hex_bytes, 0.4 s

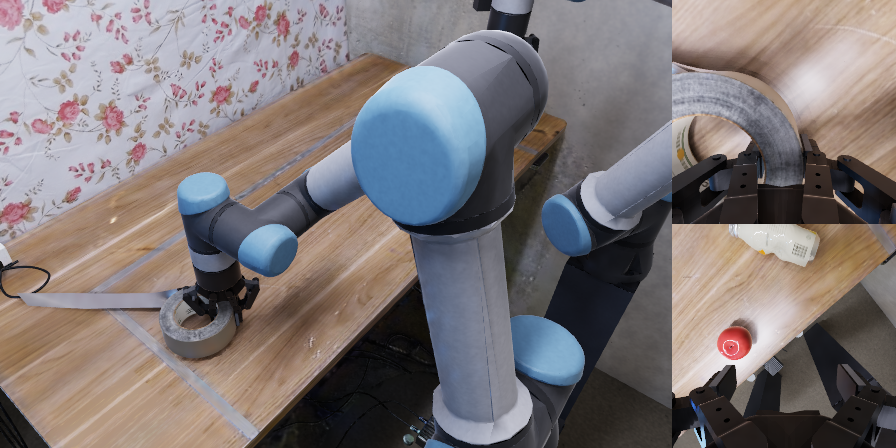R 334 528 1053, -1 100 -1, 99 1 15, 85. L -191 790 647, 1 100 0, 98 -1 18, 27. Camera 824, 1 66 75, 100 -1 0

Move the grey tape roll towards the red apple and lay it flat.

8008008008008008000039F0B247058127F86FCFFF
